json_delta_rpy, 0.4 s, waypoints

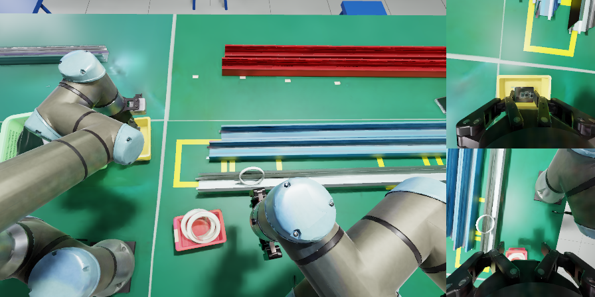R 103 -97 178, -1 0 -100, -99 -16 1, 88. L 406 286 85, 0 0 -100, -99 -11 0, 49. Camera 72 0 755, 38 -2 -93, -2 -100 2

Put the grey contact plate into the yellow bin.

{"right": {"position": {"x": 0.1, "y": -0.1, "z": 0.1}, "rotation": {"roll": 0.0, "pitch": -0.1, "yaw": 0.0}}, "left": {"position": {"x": -1.8, "y": 1.5, "z": -56.2}, "rotation": {"roll": 0.1, "pitch": 0.2, "yaw": 0.0}, "grip": 0.10}}
